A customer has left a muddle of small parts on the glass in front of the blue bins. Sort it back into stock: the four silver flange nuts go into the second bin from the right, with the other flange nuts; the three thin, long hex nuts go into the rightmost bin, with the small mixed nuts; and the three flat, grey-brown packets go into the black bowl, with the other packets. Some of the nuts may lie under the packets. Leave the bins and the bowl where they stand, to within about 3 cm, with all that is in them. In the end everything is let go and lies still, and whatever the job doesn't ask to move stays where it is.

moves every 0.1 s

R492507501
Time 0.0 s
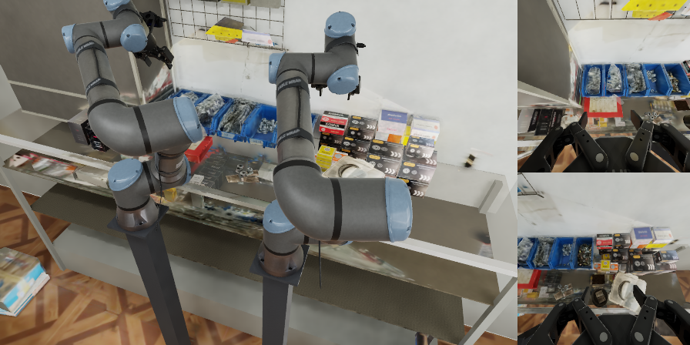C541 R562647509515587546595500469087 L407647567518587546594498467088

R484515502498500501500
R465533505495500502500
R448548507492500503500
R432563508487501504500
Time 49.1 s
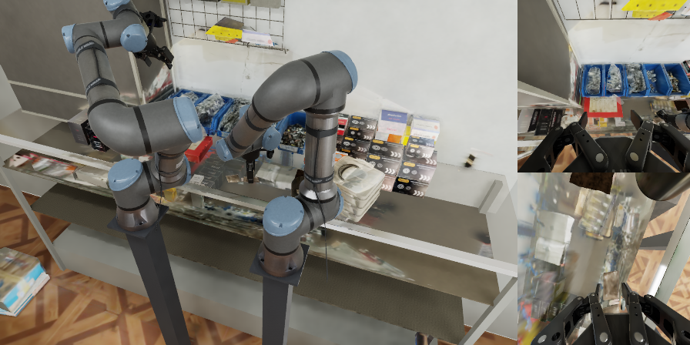C541 R491748524500600500499500400048 L407647567518587546594498467088

R501504500500500500483
R501502499500500500483
R501502499500500500484
R501501499500500500488
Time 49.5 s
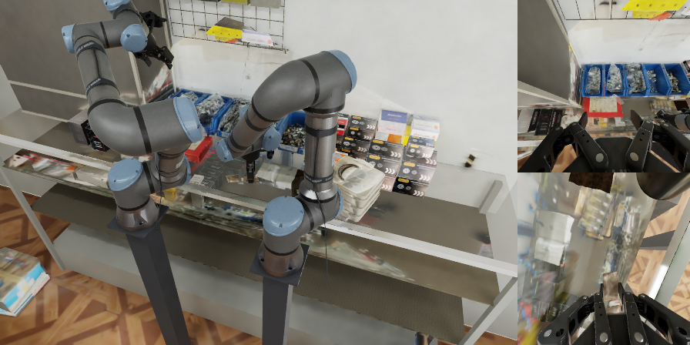C541 R491749524500600500499500400032 L407647567518587546594498467088

R500501499500500500467
R500501499500500500469
R500500500500500500470
R500500500500500500470
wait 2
R500490500
R500481500
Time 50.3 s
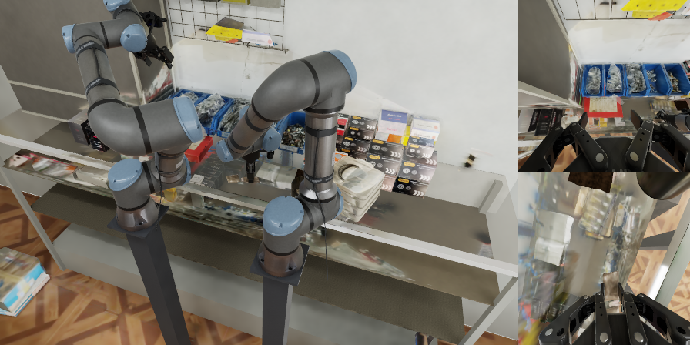C541 R492749523500600500499500400030 L407647567518587546594498467088

R501457499
R501436500
R514420494
R527410488
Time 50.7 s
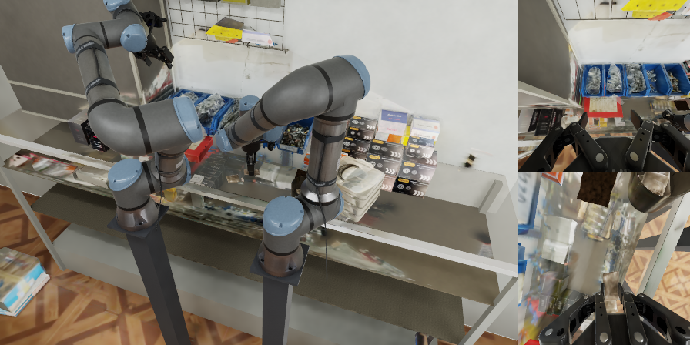C541 R493736523500600500499500400030 L407647567518587546594498467088

R549421477
R568434468
R583455460
R592472455
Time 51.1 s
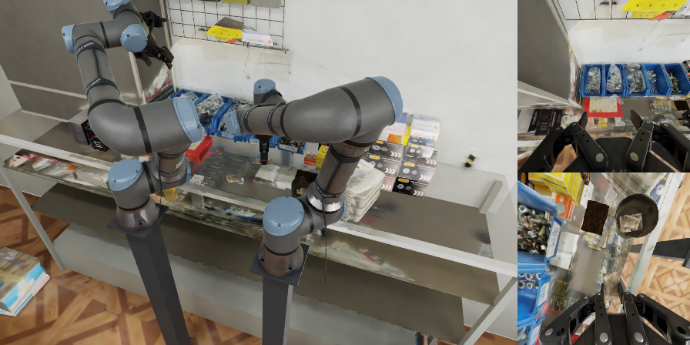C541 R507720516500600500499500400030 L407647567518587546594498467088

R597491452
R599504451
R589525456
R579543461
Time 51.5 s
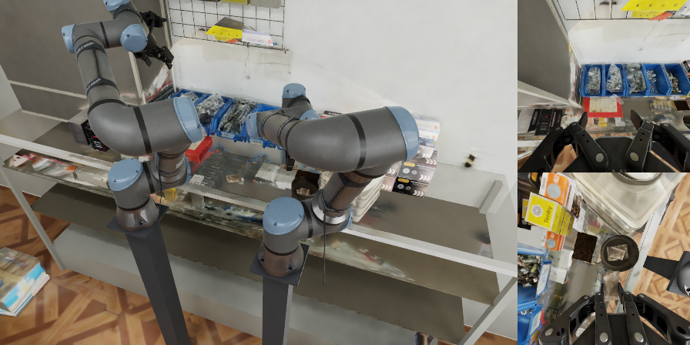C541 R531720505500600500499500400030 L407647567518587546594498467088

R558552471
R541557479
R525549487
R514541492
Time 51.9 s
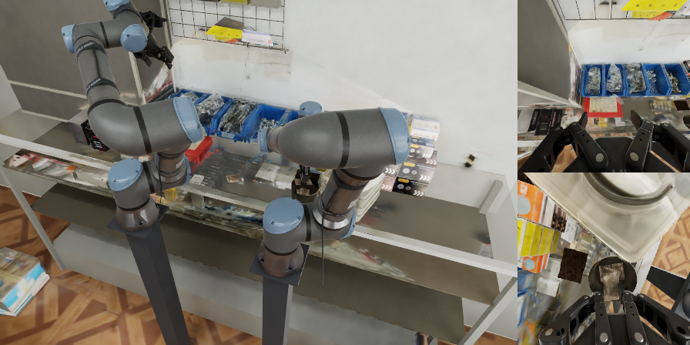C541 R542733500500600500499500400030 L407647567518587546594498467088

R507529496
R503521498
R502513499500500500514
R501507500500500500509
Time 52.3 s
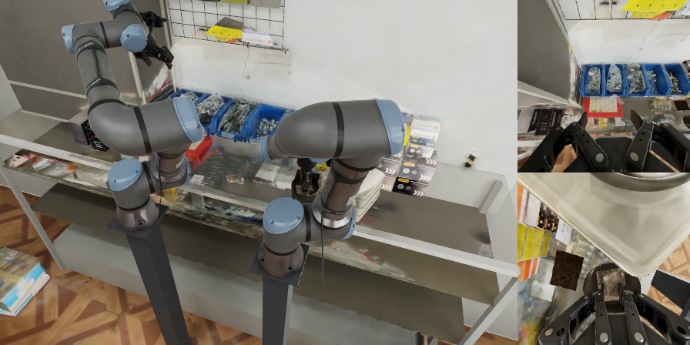C541 R544739499500600500499500400030 L407647567518587546594498467088

R500503501500500500509
R500501501500500500509
R500500501500500500508
hold
